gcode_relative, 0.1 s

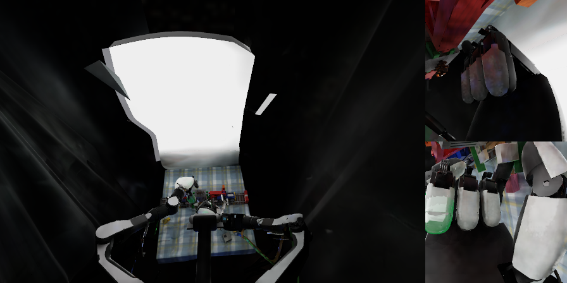R 440 -11 34, 33 1 -94, -4 -100 -3, 14, tips 53 98 63, 60 59 68, 27 85 -6, 44 78 -15, 57 75 -29. L 501 65 80, 1 -77 -64, 100 2 0, 72, tips 34 -122 75, 39 -25 83, 19 -77 4, 34 -75 -9, 48 -74 -22. Camera -47 -45 1183, 64 0 -77, -3 -100 -3

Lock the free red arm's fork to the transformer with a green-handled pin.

T1 G91 G1 X0.0 Y0.0 Z0.0 A0.0 B0.0 C0.0 S0.0
T2 G91 G1 X0.0 Y0.0 Z0.0 A0.0 B0.0 C-0.3 S30.1
T2 M100 (thumb) 1.3 6.4 -0.2
T2 M100 (index) 1.1 -6.5 -1.0
